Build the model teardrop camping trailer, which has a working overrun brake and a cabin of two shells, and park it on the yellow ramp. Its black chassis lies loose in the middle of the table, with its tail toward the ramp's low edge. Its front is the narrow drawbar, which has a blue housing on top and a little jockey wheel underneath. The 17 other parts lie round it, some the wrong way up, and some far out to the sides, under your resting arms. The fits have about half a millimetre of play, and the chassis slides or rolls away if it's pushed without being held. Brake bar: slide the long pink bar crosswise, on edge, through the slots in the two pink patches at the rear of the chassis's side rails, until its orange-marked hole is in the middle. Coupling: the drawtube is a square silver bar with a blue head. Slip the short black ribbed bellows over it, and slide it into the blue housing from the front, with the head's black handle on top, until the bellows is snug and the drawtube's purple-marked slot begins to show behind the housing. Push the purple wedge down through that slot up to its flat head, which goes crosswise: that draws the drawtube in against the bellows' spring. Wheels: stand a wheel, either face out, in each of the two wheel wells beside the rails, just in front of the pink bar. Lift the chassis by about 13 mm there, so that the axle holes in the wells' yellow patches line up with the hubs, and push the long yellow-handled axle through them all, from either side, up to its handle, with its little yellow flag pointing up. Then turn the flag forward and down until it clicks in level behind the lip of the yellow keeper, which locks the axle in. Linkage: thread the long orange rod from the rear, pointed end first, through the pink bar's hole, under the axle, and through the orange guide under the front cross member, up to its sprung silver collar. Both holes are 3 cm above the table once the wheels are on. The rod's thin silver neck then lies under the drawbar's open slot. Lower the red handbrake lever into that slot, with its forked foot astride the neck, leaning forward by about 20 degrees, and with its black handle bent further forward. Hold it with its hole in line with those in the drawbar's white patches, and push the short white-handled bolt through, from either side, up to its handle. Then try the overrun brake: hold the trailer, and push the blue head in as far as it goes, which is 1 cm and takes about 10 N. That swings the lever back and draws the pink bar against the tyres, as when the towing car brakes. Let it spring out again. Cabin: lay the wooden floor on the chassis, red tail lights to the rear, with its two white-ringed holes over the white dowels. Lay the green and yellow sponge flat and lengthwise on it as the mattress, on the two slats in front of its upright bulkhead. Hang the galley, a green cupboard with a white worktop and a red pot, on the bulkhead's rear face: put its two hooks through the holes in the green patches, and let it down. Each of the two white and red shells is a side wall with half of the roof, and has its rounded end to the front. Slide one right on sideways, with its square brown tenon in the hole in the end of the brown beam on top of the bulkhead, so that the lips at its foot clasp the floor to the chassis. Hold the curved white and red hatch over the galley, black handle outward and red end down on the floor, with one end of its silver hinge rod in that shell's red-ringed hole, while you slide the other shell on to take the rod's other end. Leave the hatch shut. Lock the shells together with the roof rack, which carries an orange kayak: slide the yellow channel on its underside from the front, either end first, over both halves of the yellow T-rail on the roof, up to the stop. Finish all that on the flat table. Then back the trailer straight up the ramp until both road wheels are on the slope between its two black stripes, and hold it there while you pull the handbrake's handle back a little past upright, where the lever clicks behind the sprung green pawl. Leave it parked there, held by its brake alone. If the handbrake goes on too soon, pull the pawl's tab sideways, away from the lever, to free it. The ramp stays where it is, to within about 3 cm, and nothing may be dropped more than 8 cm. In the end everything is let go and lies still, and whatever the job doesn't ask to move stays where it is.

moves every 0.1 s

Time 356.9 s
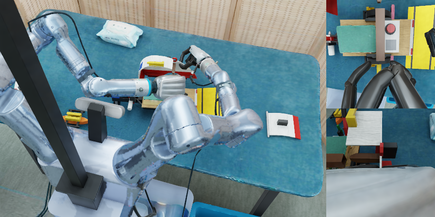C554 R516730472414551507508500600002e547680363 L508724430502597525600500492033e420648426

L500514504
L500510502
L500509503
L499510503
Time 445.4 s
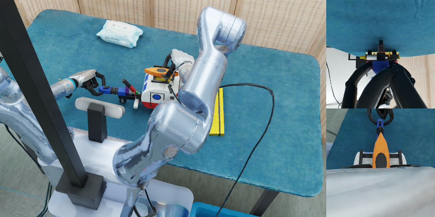C554 R501712445427567511511497599027e535620393 L441747452586549487515500599027e362668406

R511503501500502498490 L493503503
R511503501500503498490 L493503503
R511503501499503498490 L493503502
R511503501499502498490 L493503502
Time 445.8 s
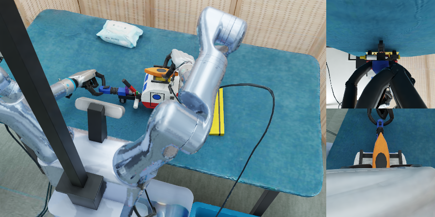C554 R501712446427567511511496599027e535621393 L441747452586549487515500599027e362668406

R511503501499502498490 L493503503
R511503501500503498490 L493503503
R511503501500503498490 L493503502
R511503501499503498490 L493503502
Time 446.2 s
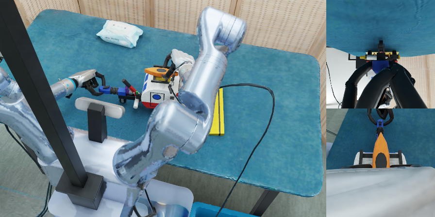C554 R500712446427567511511496599027e535621393 L441747452586549487515500599027e362668406

R511503501499502498490 L493503502
R511503501499502498490 L493503502
R511503501500502498490 L493503502
R511503501500503498490 L493503502
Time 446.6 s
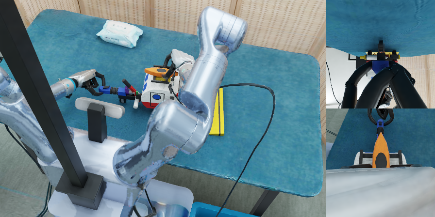C554 R501712446426567510511497599027e535620392 L441747452586549487515500599027e362668406

R511503501500503498490 L493503502
R511503500499503498490 L493503502
R511503500499502498490 L493503502
R511503501499502498490 L493503502
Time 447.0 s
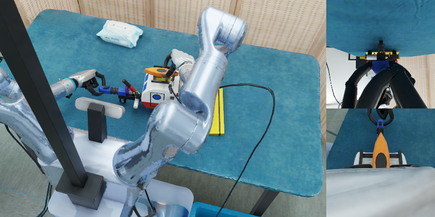C554 R501712445426567510511497599027e535620392 L441747452586549487515500599027e362668406

R511503501500502498490 L493503503
R511503501500503497490 L493503503
R511503501500503497490 L493503502
R511503501499503498490 L492503502
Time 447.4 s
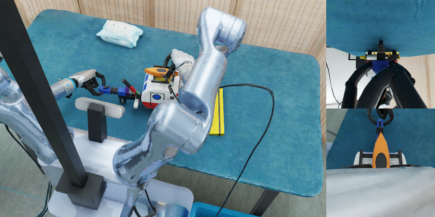C554 R501712445427567511511496599027e535621393 L441747452586549487515500599027e362668406

R511503501499502498490 L492503503
R511503501499502498490 L493503503
R511503501499502498490 L492503502
R511503501500502498490 L492503502
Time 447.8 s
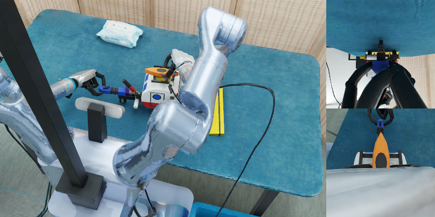C554 R501712445427567510511497599027e535620392 L441747452586549487515500599027e362668406

R511503501500502498490 L492503503
R511503501500503498490 L492503503
R511503501499503498490 L493503502
R511503501499503498490 L493503502
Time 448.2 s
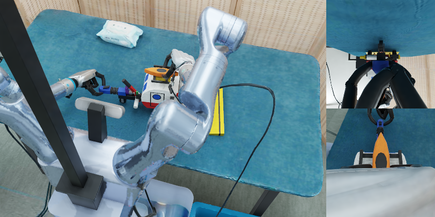C554 R501712445427567511511496599027e535621393 L441747452586549487515500599027e362668406

R503501501500501499490 L493503502
R494499501501500500490 L493503502
R495499501501500500518 L493503502
R499499501500500500518 L494503502
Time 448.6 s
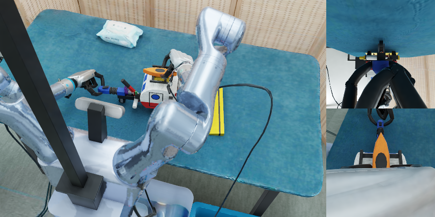C554 R499712446427567511511496599029e534621393 L440747453586550488514500599027e362668406

R501499501500500500516 L496502502
R500500500500500500505
hold
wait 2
R504495500
